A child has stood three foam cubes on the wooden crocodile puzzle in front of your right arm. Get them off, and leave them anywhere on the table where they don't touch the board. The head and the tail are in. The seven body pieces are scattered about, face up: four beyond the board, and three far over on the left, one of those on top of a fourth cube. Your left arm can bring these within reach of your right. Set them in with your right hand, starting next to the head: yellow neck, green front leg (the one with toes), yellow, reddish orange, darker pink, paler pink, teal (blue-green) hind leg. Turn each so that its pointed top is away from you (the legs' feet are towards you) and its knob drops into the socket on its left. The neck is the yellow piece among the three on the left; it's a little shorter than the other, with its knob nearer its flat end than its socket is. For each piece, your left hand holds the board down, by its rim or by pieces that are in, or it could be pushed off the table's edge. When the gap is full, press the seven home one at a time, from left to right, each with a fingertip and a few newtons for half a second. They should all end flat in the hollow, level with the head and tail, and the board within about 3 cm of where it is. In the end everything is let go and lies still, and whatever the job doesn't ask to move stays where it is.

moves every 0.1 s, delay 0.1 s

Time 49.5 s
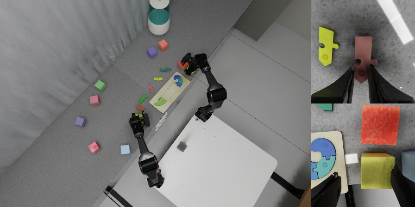C574 R561824404484597518567497575071 L467836309496599514519514403020

R469491487502496503500 L500507499
R466493486502495502500 L500507499
R464494484501495502500 L499507499
R463494483502495502500 L499507499
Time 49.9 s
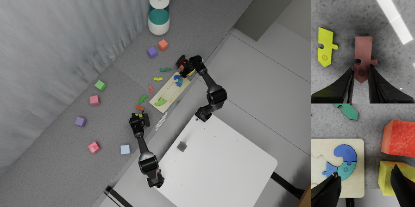C574 R551823399481597516561499579071 L467837309496599513519514403020

R465493485502495502500 L499507499498500499500
R464493485502495502468 L499508499
R463492487503495502468 L499508498
R465493488503495501481 L499508498497500500500
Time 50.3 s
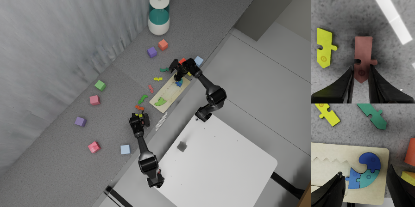C574 R541822392480597515556499583051 L467837309496599513519513403020

R476495494502497501500 L499507499
R480496496502498501500 L499507498
R482496498502499501500 L498506499
R481496498503499501500 L498505499
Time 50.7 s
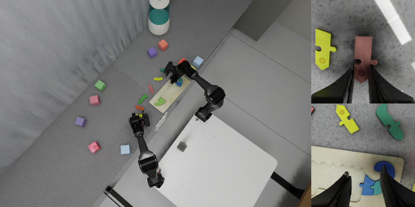C574 R533822388479597514551499586040 L467838309497599512519512403020

R483496498503499501500 L498505499
R486495500503499502500 L498505499
R488495502503499502500 L498505499
R489495503503499502500 L499503499
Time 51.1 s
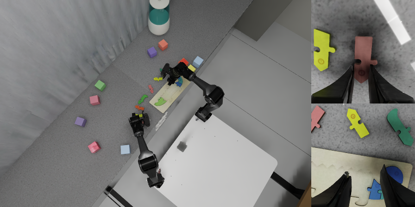C574 R528822385479597513548498588040 L467839309497599511519511403020

R488495502503500502500 L499502499
R488495502503500502500 L499501499
R489494504503500502500
R492494505503500502500
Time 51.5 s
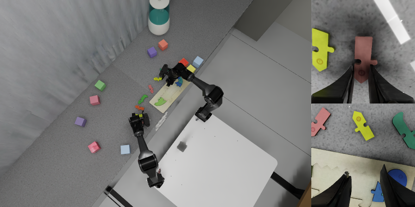C574 R525822384479597513546498589040 L467839309496599511519511402020

R495495506503501502500
R496495506503501502500
R497495506503501502500
R497495506503501502500
R497495506502501502500
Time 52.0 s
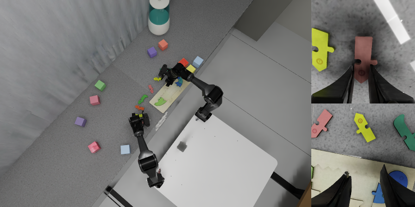C574 R525822384479597513546498589040 L467839309496599511519511402020

R497496505
R497497504
R499499503
hold
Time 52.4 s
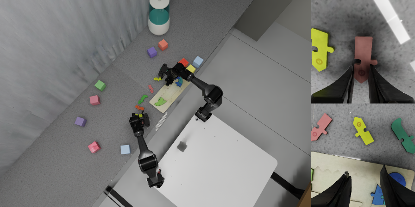C574 R524820385477596515547497588040 L467839309496599510519511402020

hold
hold
hold
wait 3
L500500500500500499516
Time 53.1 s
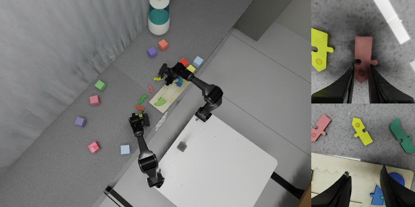C574 R524820386477596515547497588040 L467839309496599510519511402020

L500500500500500499516
L500500500500500499510
hold
hold
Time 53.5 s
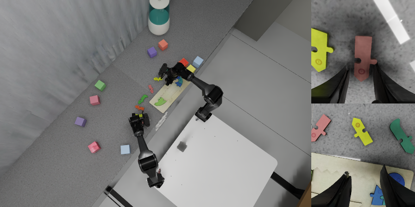C574 R524820386477596515547497588040 L467840309497599510519511402035

hold
L502491501503499500500
L503482501505498501500
L508475504508492501500
L513471506509487500500
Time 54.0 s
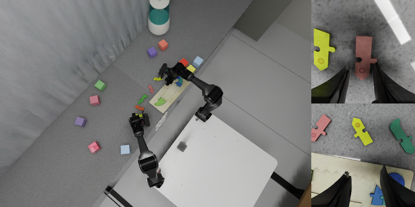C574 R524820386477596515547497588040 L467836309496599513521514403035

L519474509510481499500
L523478511510479498500
L524482513511477497500
L522485515511477497500
